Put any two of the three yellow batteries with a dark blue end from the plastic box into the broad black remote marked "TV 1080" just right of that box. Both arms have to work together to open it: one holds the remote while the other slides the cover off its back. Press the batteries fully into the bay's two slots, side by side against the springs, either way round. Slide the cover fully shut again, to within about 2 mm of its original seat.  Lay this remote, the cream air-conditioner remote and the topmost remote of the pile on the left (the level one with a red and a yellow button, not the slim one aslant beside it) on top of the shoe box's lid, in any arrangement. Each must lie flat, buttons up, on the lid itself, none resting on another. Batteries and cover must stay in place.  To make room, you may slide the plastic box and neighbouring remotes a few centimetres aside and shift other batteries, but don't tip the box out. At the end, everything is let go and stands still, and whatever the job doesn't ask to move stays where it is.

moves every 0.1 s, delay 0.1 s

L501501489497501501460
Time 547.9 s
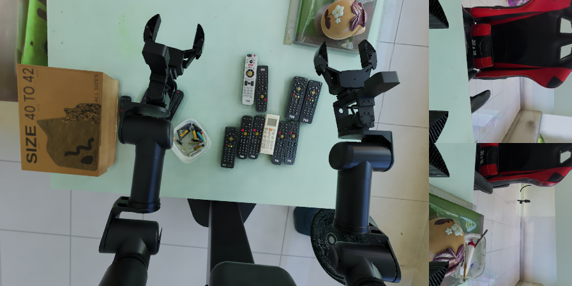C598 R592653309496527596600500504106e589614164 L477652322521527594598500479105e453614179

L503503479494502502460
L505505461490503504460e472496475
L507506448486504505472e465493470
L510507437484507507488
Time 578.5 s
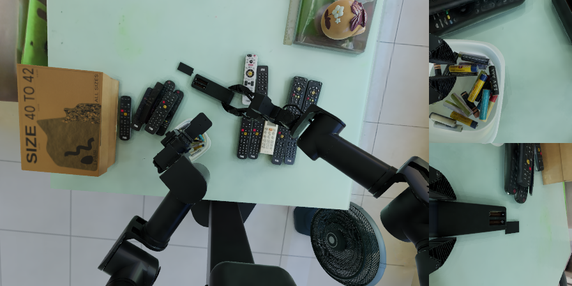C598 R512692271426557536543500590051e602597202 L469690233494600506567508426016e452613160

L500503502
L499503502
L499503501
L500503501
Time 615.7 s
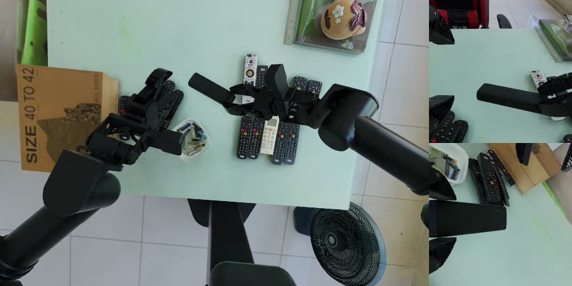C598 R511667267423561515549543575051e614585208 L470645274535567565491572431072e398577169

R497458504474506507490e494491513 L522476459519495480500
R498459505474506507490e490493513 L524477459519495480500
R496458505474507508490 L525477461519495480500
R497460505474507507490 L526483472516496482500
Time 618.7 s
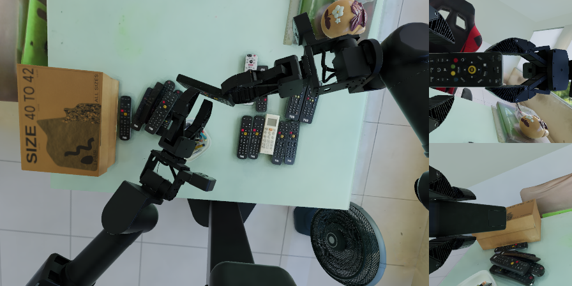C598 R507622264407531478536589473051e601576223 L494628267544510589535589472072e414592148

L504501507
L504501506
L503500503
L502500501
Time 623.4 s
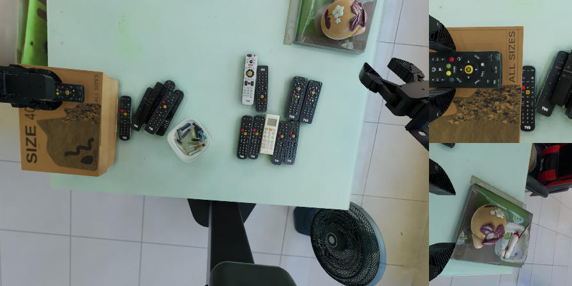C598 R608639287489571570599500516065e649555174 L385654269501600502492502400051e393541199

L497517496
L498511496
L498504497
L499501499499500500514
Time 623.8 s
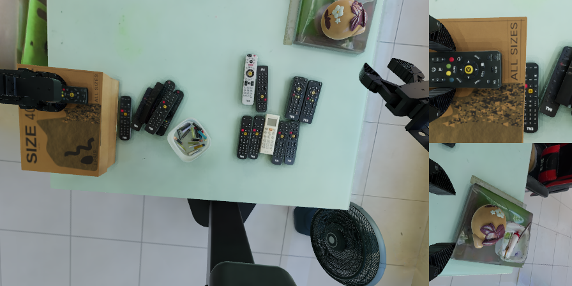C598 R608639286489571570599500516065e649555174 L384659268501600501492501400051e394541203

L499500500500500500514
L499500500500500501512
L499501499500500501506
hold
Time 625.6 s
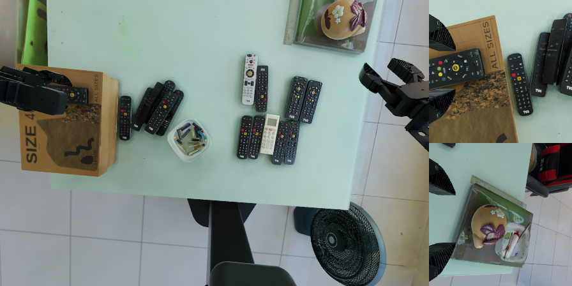C598 R608639286489571570599500517065e649555174 L395651267499600500466500406053e391541195

L549499494500530499500
L548499493499530500500
L548500492499530500500
L546502491499531500500
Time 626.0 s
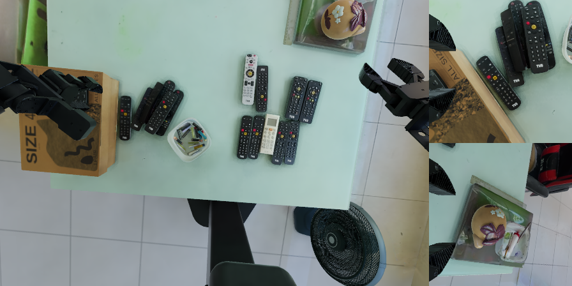C598 R608639286489571570599500517065e649555174 L412650265500600501433500425053e392539198

L544504491499531500500
L540506491499531500500
L537509491500531500500
L532512490499530500500
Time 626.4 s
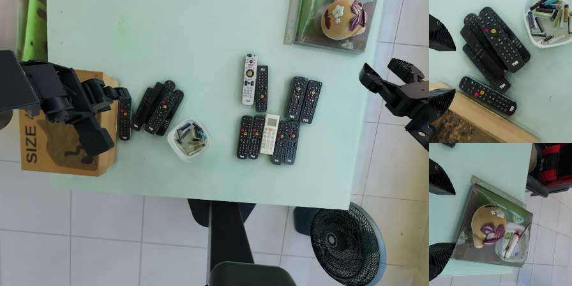C598 R608639286489571570599500517065e649555174 L429652262500600500408500462053e397534209

L530514490499530500500e523491531
L526518491499530500500e524494531
L522520488499531501500
L520522488499530501500
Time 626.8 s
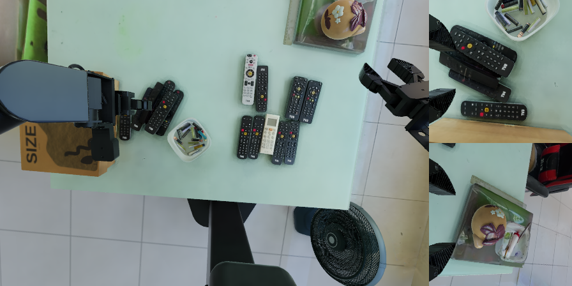C598 R608639286489571570599500517065e649555174 L442657260501600501400501504053e405531221

L522522489499530500500
L520526490499529500500
L519530489499527500500
L512529493499515500500
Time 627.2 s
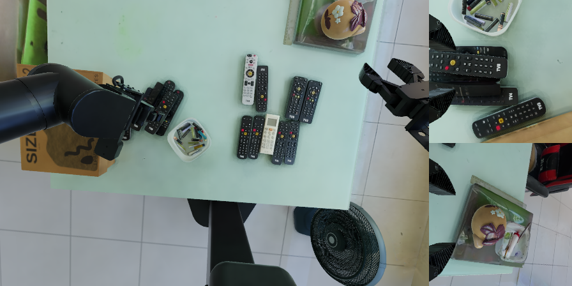C598 R608639286489571570599500517065e649555174 L450668256500600500414500550053e415534231

L504526497499505500500
L499515500
L500505500
hold
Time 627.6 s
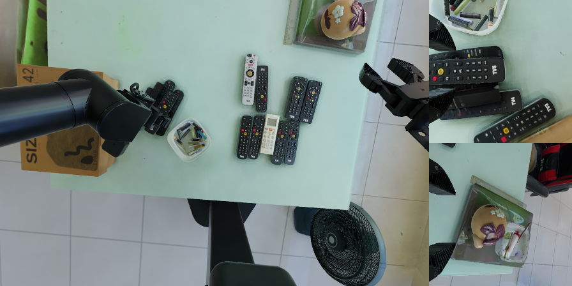C598 R608639286489571570599500517065e649555174 L452676254500600499419501558053e420539235

L501500502
hold
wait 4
L499508500500498501500
L499515500500496501500
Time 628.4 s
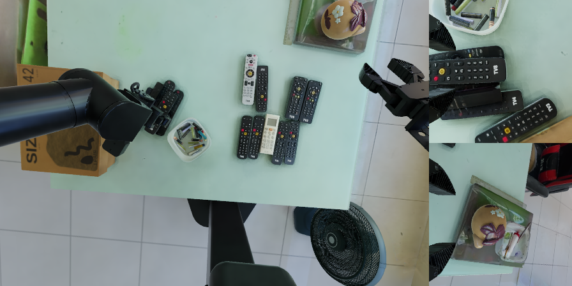C598 R608639286489571570599500517065e649555174 L452676255500600500418500558053e420539235

L498513499
L498511499
L500510500501499500500
L500508499
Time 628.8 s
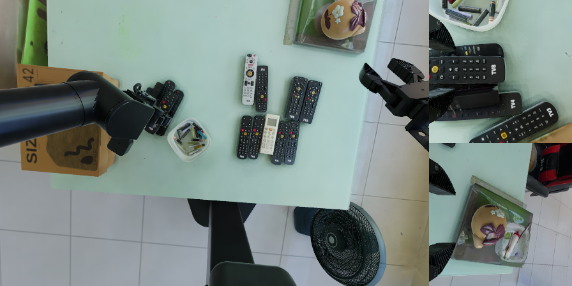C598 R608639286489571570599500517065e649555174 L452681255500600500416500555053e422543236

L499507499
L499507501
L500506500
L500506500
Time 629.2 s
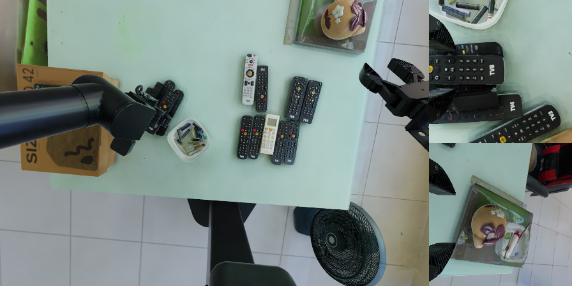C598 R608639286489571570599500517065e649555174 L452684255499600500416499554053e422545236

L500507500
L500506500
L500503500
hold
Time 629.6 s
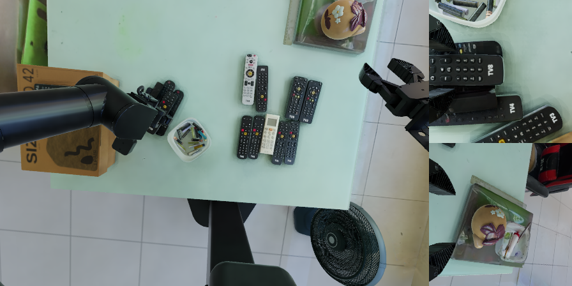C598 R608639286489571570599500517065e649555174 L452686255499600500416499554053e423546237

L500500501500500500460
L500500500500500500460
L500500500500500500460
L500500499500500500461
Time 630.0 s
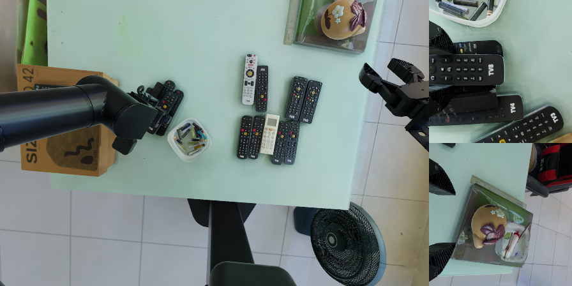C598 R608639286489571570599500517065e649555174 L452686255499600500416499554041e423547237

L500500499500500500460
L500500500500500500460
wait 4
L500490500
L500479500
L496465502500491499490
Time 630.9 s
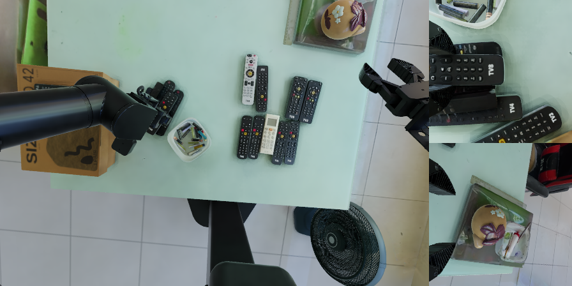C598 R608639286489571570599500517065e649555174 L452685255499600500416499555041e423546236

L491457503500483500490
L486450504500476500490
L485445504501471499490
L479451504501469499490
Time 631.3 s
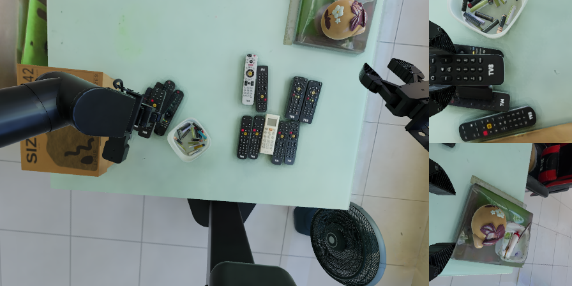C598 R608639286489571570599500517065e649555174 L448667255499600499405499530041e412536227

L476458502501469499490
L470470500501469500490
L467479498501469499490
L461489496500469499490
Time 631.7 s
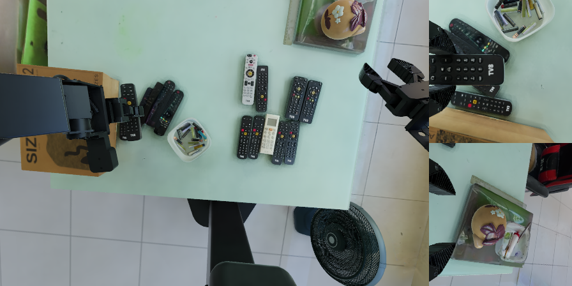C598 R608639286489571570599500517065e649555174 L438653254499600500400499491041e399532211

L459495496500468499490e478533444
L455498497501468500490
L456499496501468499490
L457499498502468498490
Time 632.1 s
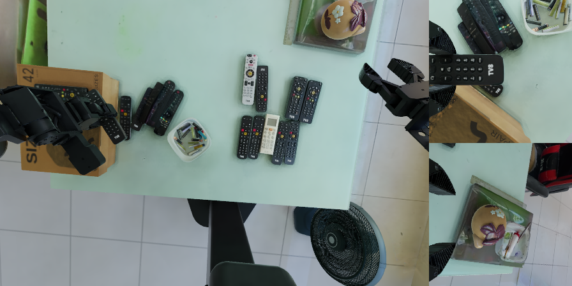C598 R608639286489571570599500517065e649555174 L421650251498600498414497449041e390546189

L456498499502468499490e506542458
L455498497501468499490e508533466
L456499498501468499490
L455499497501468500490
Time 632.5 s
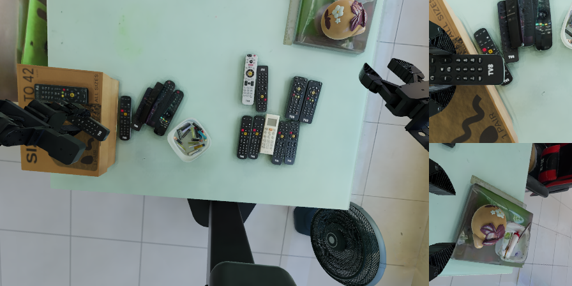C598 R608639286489571570599500517065e649555174 L401650248499600499449499414041e392563170

L456500495501469500490
L465503495501476499490
L474506497500483499490
L486510499500490500490
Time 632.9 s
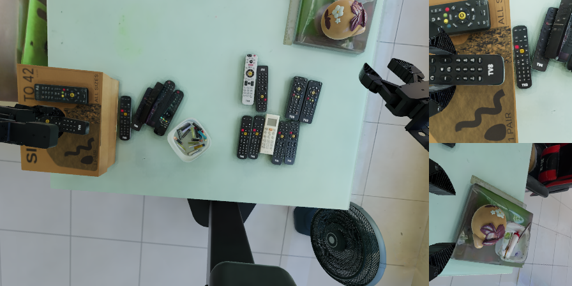C598 R608639286489571570599500517065e649555174 L385651246500600499485499401041e394568165

L494515500500495500490
L499517499
L499516500
L499509501
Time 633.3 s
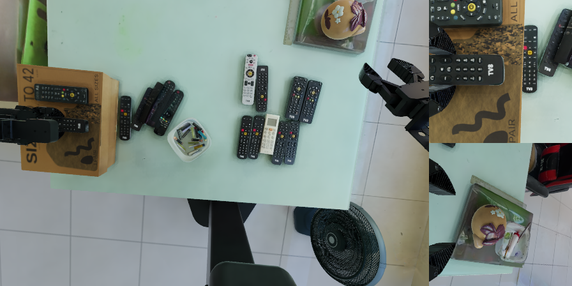C598 R608639286489571570599500517065e649555174 L382657246500600499492499400041e394569165

L499503501
L499500501501500500517
L500500502501500500517
L500500501500500500515
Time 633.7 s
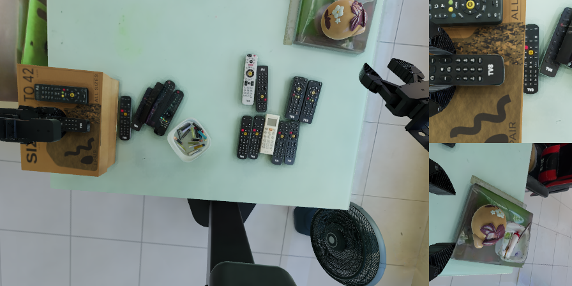C598 R608639286489571570599500517065e649555174 L382658246500600499492499400041e394569166

L500500500500500500506
hold
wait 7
L501489500
L501479500
